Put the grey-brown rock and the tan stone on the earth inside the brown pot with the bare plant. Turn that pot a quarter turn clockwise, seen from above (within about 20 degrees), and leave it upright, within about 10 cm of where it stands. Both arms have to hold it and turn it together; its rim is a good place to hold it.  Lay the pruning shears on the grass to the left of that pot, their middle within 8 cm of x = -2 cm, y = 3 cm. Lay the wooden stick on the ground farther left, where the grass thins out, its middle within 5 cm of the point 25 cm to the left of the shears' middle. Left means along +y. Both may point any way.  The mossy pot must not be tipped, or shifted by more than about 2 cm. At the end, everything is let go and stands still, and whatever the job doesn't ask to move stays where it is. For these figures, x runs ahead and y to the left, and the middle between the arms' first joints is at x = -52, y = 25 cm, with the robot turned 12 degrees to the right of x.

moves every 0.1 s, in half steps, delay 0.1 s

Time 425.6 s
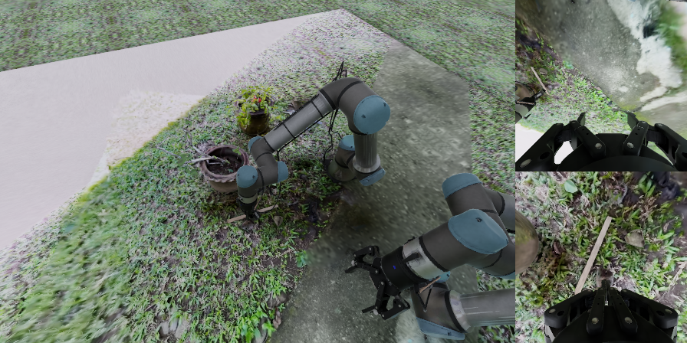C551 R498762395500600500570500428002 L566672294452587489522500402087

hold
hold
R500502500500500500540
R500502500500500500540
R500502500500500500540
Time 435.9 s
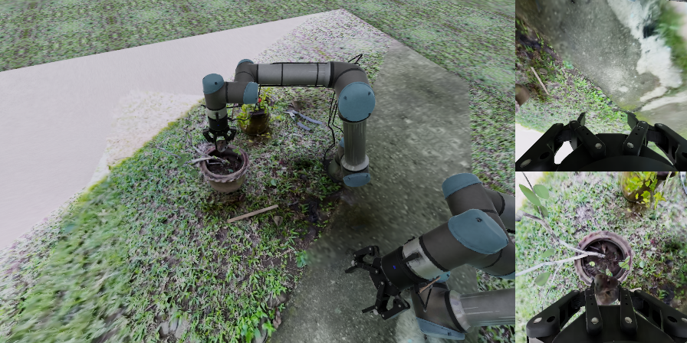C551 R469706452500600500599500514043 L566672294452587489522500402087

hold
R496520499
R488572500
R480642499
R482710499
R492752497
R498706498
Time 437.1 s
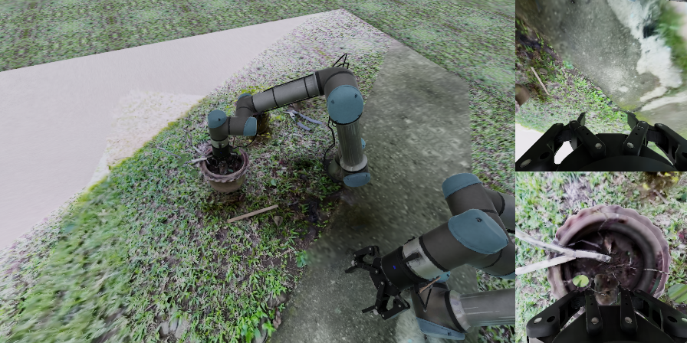C551 R467746452500600500599500514043 L566672294452587489522500402087

R504522499
R502514498
R502508498
R502506498
R502504498
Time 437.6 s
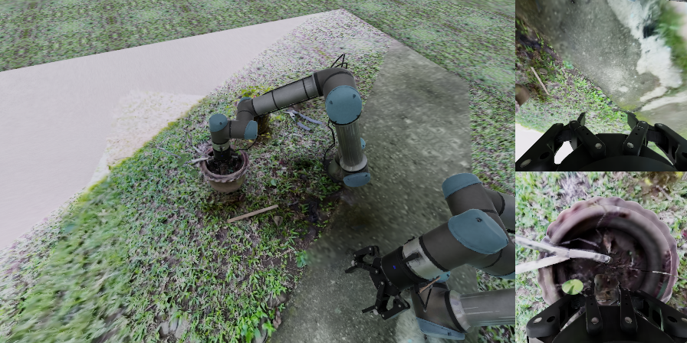C551 R468750452500600500599500514043 L566672294452587489522500402087

hold
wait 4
L493502503
L475504516503500496500
L446512533505500493500
L409520559508500489500
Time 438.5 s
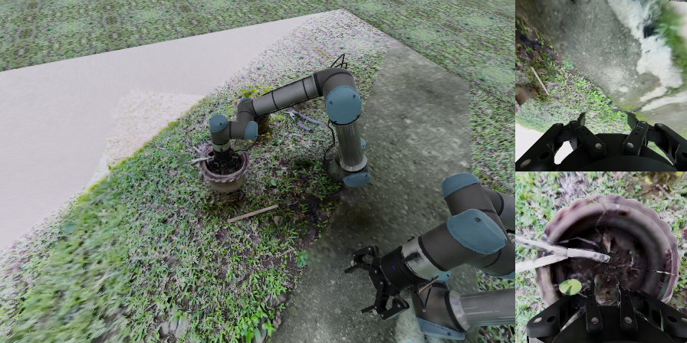C551 R468751452500600500599500514043 L566673295452587489522500403087

L373534588511500486500
L341550619514498480500
L316572651514498476500
L350562626512498480500
L340582651510498477500
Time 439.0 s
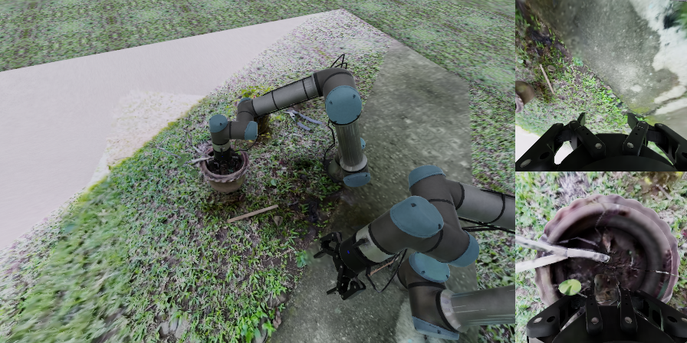C551 R468751452500600500599500514043 L546678308460591494523504403087

L333608680509496473500
L366590649508496479500
L357620682506496475500
L356650712505494472500
L386626675504496478500
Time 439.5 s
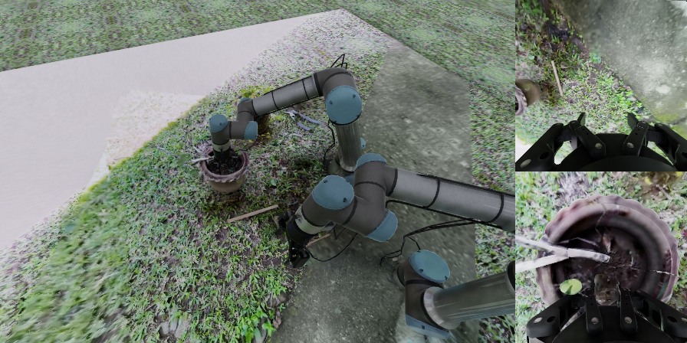C551 R468750452500600500599500514043 L524692332472596498525505403087

L385658707502494474500
L420620655501496482500
L419654687500494478500
L426688715496494475500
L443658677498494479500
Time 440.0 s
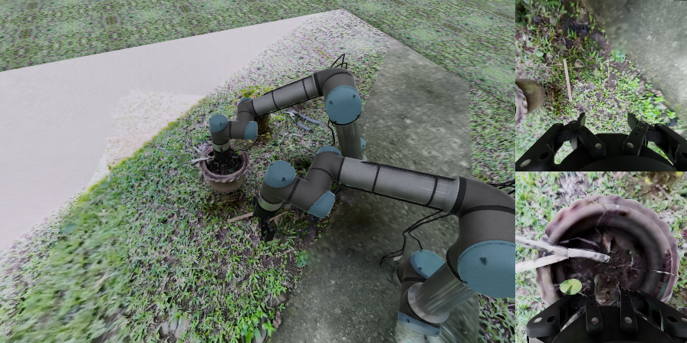C551 R468750452500600500599500514043 L508714359484599498528503404087

L453686699496494479500
L471638645496496485500
L480662663495496483500
L491680671493494483500
L494648637495496485500
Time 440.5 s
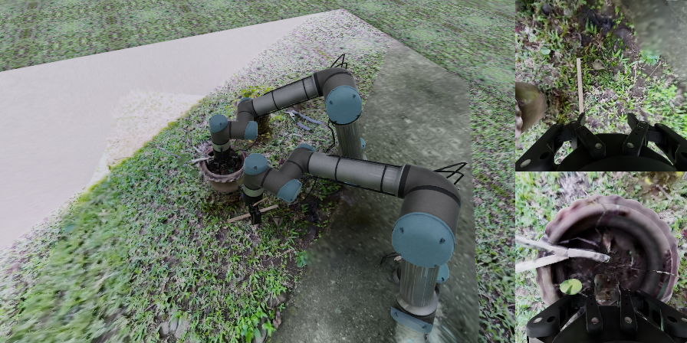C551 R468750452500600500599500514043 L501738386494600496531498405087

L504658639493496484500
L510652628492496486500
L514642616492496488500
L515614592493496491500
L511578563495498493500
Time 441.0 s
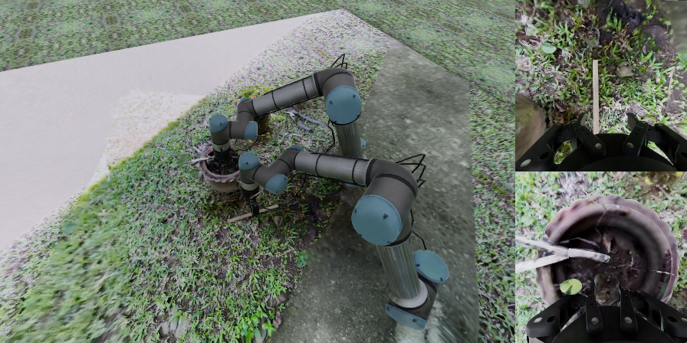C551 R468750452500600500599500514043 L501762406502600492533492406087

L508546538
L504524521
L502512511
L501506506
L502504502
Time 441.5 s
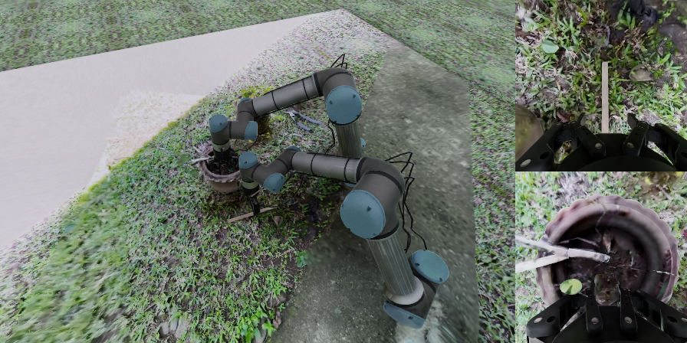C551 R468750452500600500599500514043 L502769412504599490533489406087

hold
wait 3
L499520496
L501560492
L502580490
L502574490
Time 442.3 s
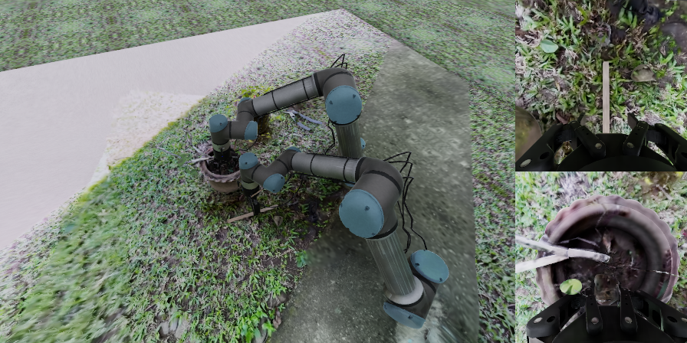C551 R468750452500600500599500514042 L503772412505599490533489406087

L501552492
L501532494
L499516496
L499508496
L499504496
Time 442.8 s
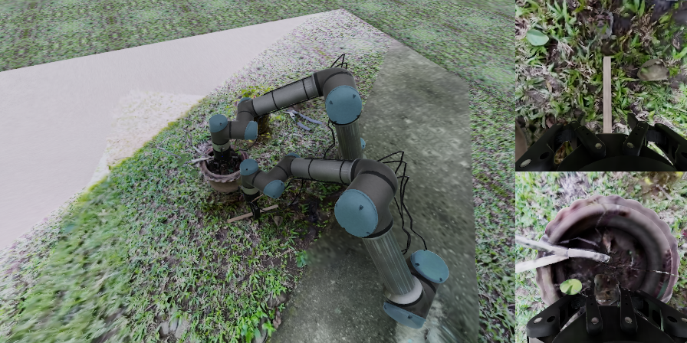C551 R468750452500600500599500514042 L503779412505599490533489406087

L498502498
hold
hold
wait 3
R500500500500500500525 L500498500502500500460
R500500500500500500525 L500498500502500500460
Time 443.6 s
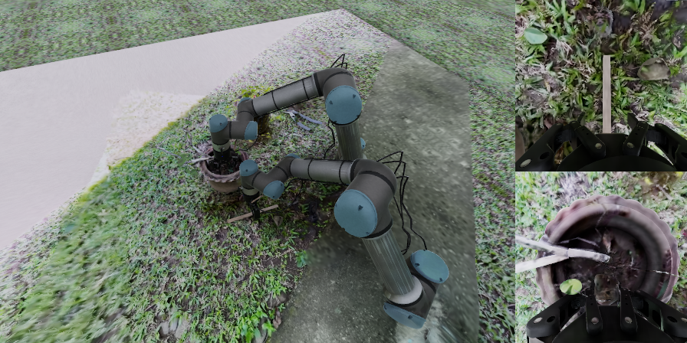C551 R468750452500600500599500514042 L503780411505599490533489406087

R500500500500500500525 L500498500502500500460
R500500500500500500525
R500500500500500500525 L502498500500500500460
R500500500500500500513 L502500500500500500460
L500500500500500500460
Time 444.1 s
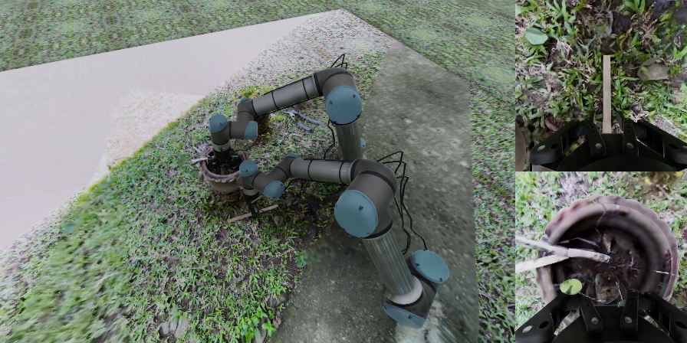C551 R468750452500600500599500514067 L503780411505599491533490406048

L500500500500500500460
L500500500500500500460
L500502500500500500470
L500502500498500500483
L500502500500500500483
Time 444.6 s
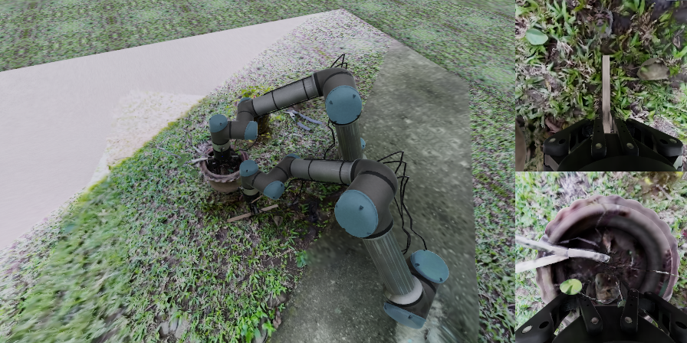C551 R468750452500600500599500514067 L503780411504600491533490406018

L500502500500500500483
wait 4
R500488500 L500490500
R500476500 L500480500
R500464500 L500468500
R498454500 L500458500
R498460500 L500460502
R498460500 L500458502
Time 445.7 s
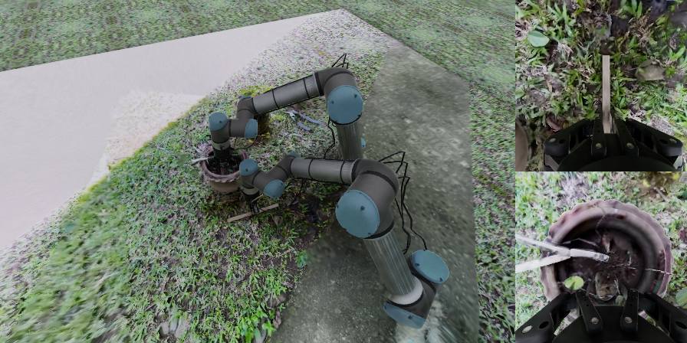C551 R468747452500600500599500514067 L503777411505599491533490406017

R498458500 L500458502
R498454500 L498454502
R498450500 L498450502
R498448500 L498448502
R498448500 L500448502
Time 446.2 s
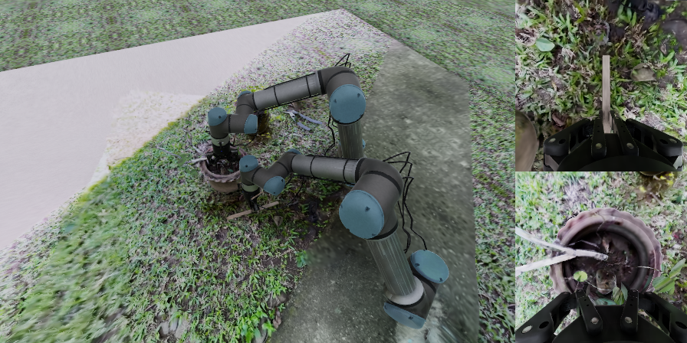C551 R468741452500600500599500514067 L503772411505599491533490406017

R498452500 L500460502
R498458500 L500470502
R500464500 L500480502
R500468500 L500488502
R500472500 L500492502
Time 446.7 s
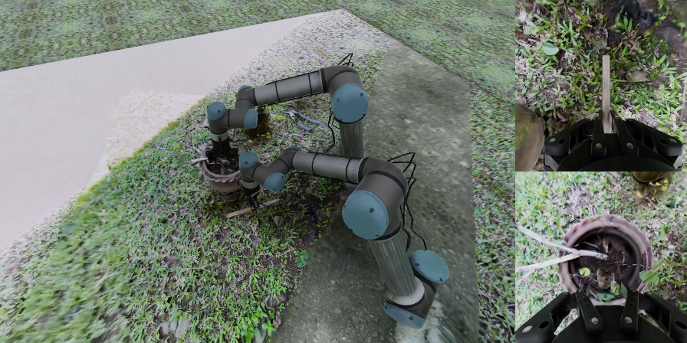C551 R468735452500600500599500514067 L503767411505599491533490406017

R498474500 L500496502
R498476500
R498478500
R498480500
R500482500
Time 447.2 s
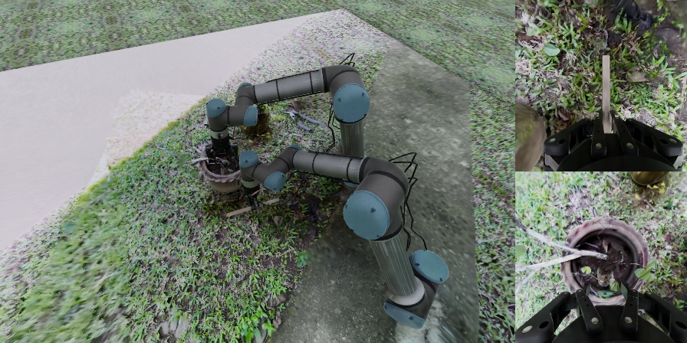C551 R468732452500600500599500514067 L503766411504600491533490406017

R500484500
R500484500
R498486500
R498486500
R498488500
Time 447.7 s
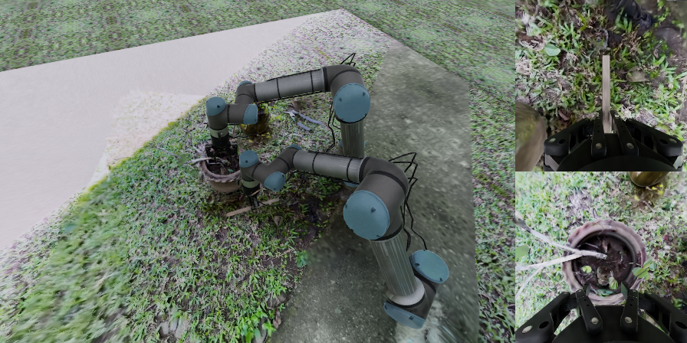C551 R468730452500600500599500514067 L503766411504600491533490406017

R498488500
R498488500
R500488500
R500488500
R500488500
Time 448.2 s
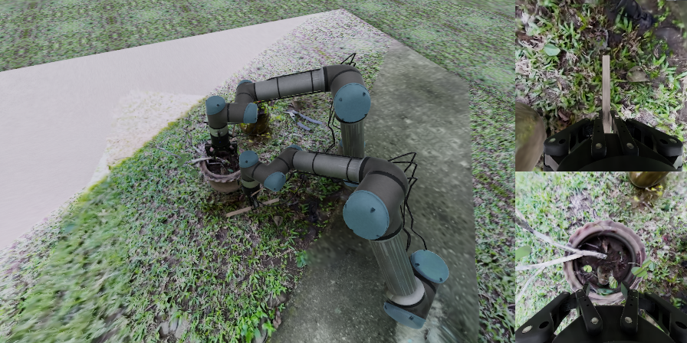C551 R468728452500600500599500514067 L503766411504600491533490406017

R498488500
R498488500
R498490500
R498492500
R500492500
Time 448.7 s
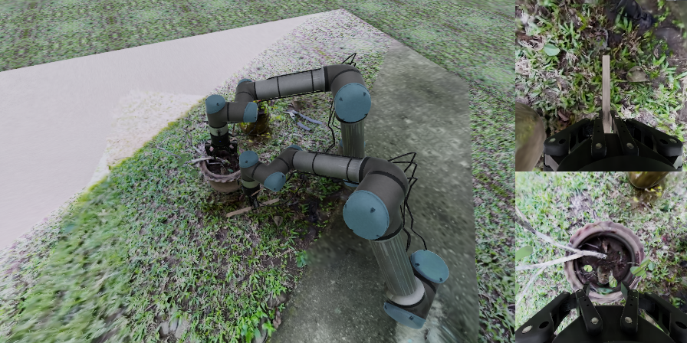C551 R468727452500600500599500514067 L503766411504600491533490406017

R500494500
R500496500
hold
hold
hold
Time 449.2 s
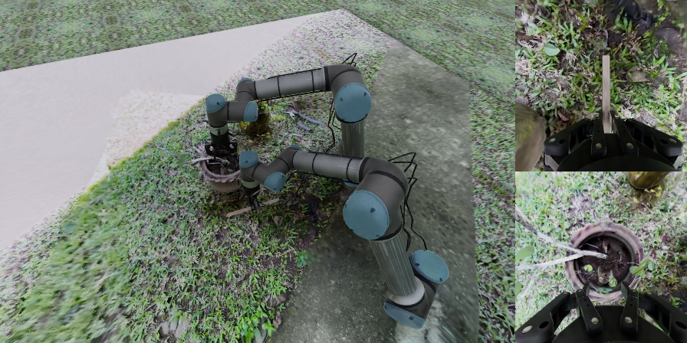C551 R468727452500600500599500514067 L503766411505600491533490406017

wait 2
L501494480
L512478429498498500490
L530460353494496499490
L557442274492492501490
L553450302494494501490
L580448262492492499490
L606452240492492499490
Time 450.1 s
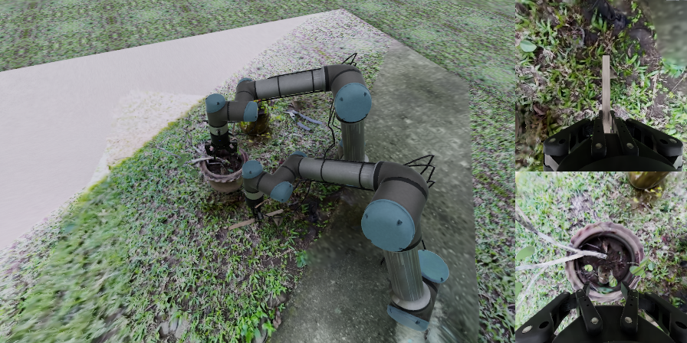C551 R468726452500600500599500514067 L508761390505599489535488407017

L591464289494492499490
L609468279494492499490
L612476298494492499490
L600484331494494499490
L575490381
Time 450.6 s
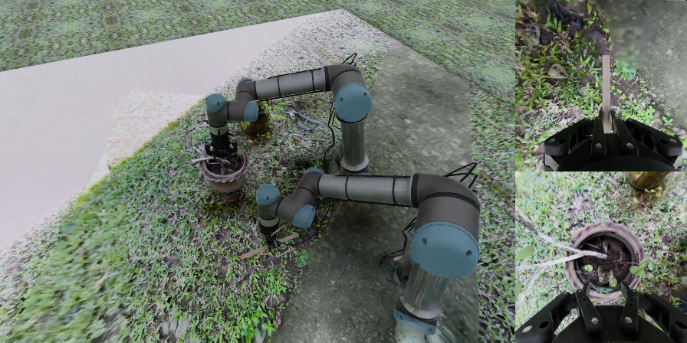C551 R468726452500600500599500514067 L523755357506599485539484409017

L547494427
L525498462
L511498482
L506500491
L501500496
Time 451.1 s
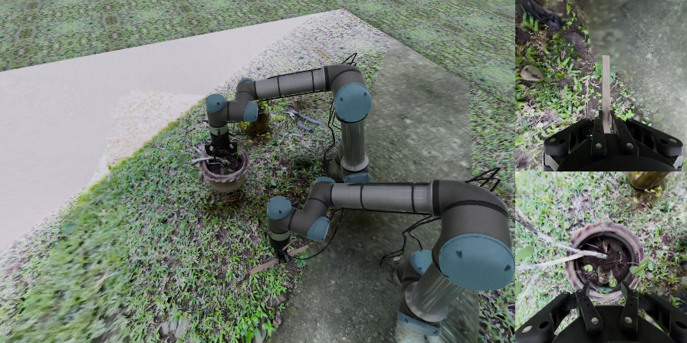C551 R468727452500600500599500514067 L530754345507598484540482410017

L500500498
hold
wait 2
L498534502
L498596502
L500628500
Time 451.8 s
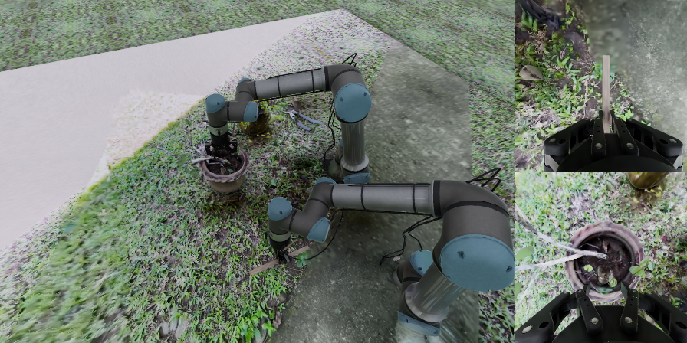C551 R468727452500600500599500514067 L530755345507598484540483410017

L502614500
L502582498
L502548498
L502526500
L502514500
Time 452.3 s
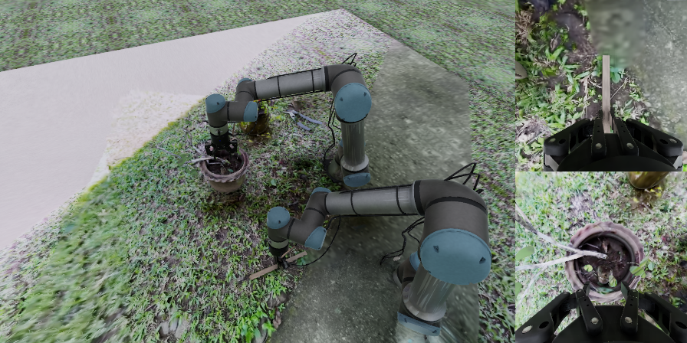C551 R468727452500600500599500514067 L530769345507598484540483410017

L502508500
hold
hold
hold
hold
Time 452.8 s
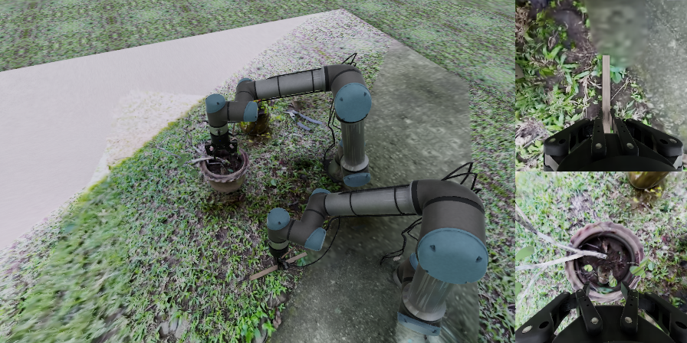C551 R468727452500600500599500514067 L530770344507598484540482410017

hold
R503502492500502500500
R517510472500506500500
R538522444498514500500
R567536408496520499500
R597550377494528499500
R625562353494536499500
R654574338492542497500
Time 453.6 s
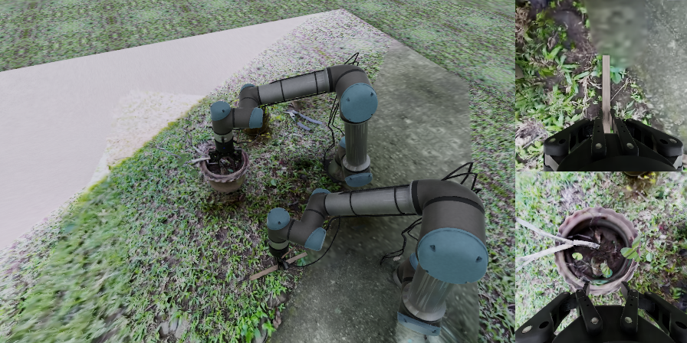C551 R475731442501600498600500506067 L531770344507598484540482410017

R679582332492546497500
R644564371494536497500
R658566375494536497500
R666568383495536495500
R682572385493540495500
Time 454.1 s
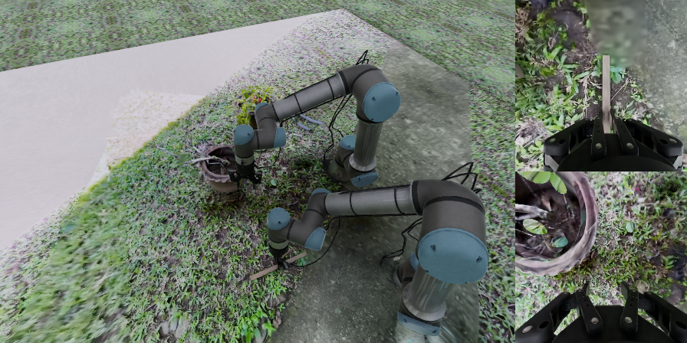C551 R498742420502600495599498485067 L530770345507598484540482410017

R689574393493540493500
R682568410495538493500
R659558428495532493500
R620542450497524495500
R578528469498514498500
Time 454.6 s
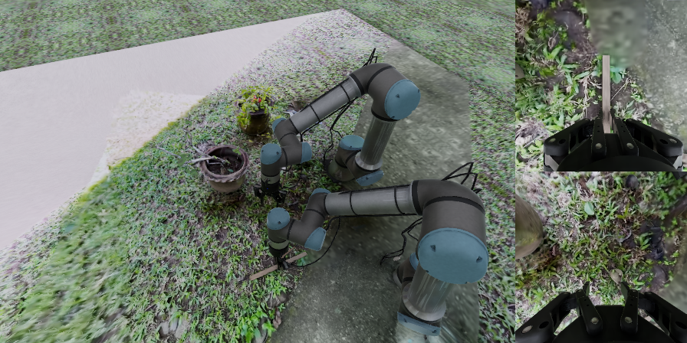C551 R524752405504600492594494466067 L530770345507598484540482410017

R546516482498508498500
R524508490
R511502496
R507500497
hold
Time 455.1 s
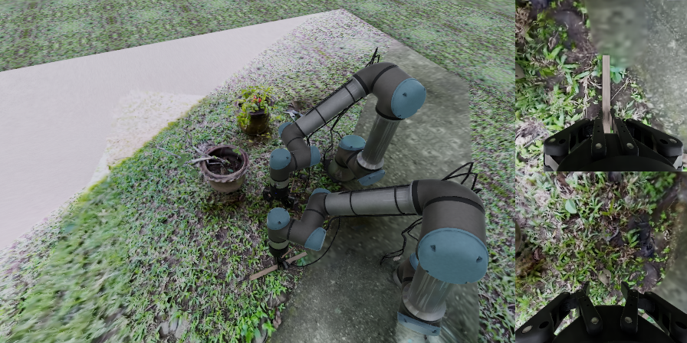C551 R531755403505599491592492462067 L530770345507598484540483410017

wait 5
R497528495
R496590487
R501650480
R507666481
R509634485
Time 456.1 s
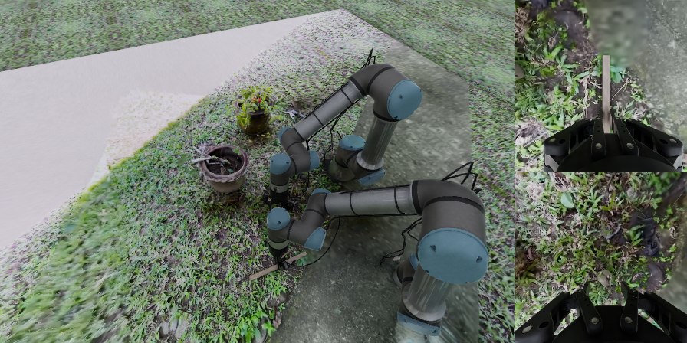C551 R532763401504599490592492462067 L530770345507598484540483410017

R510588492
R507550497
R504524499
R502512500
R500506500
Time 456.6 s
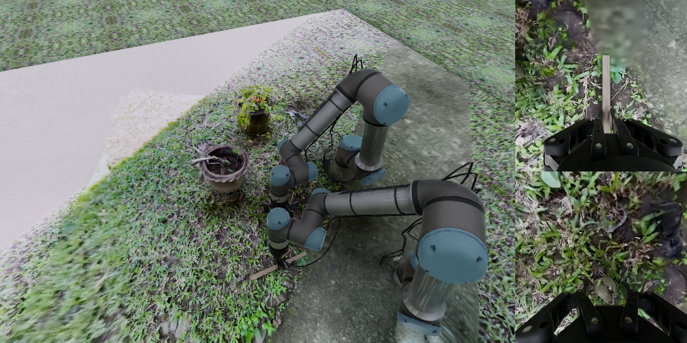C551 R533776400504599490592492462067 L530770345507598484540483410017

hold
hold
hold
hold
hold
R500498500500500500460 L500500500500500498537
